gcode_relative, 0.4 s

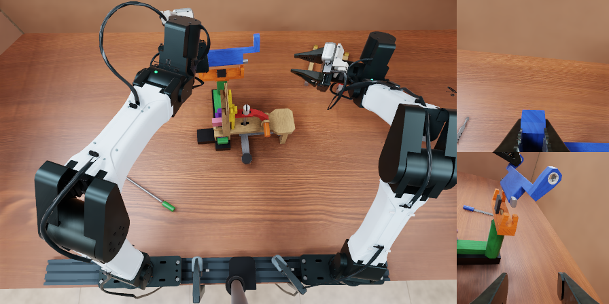R 501 -151 171, 29 95 -8, 92 -25 31, 38. L 515 124 220, 82 3 -57, 6 -100 3, 14. Camera 62 30 787, 31 0 -95, -1 -100 0

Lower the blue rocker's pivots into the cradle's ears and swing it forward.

T1 G91 G1 X0.0 Y0.0 Z0.0 A0.0 B0.0 C0.0 S38.4
T2 G91 G1 X-0.8 Y-0.2 Z-8.6 A0.0 B-0.3 C0.0 S0.0
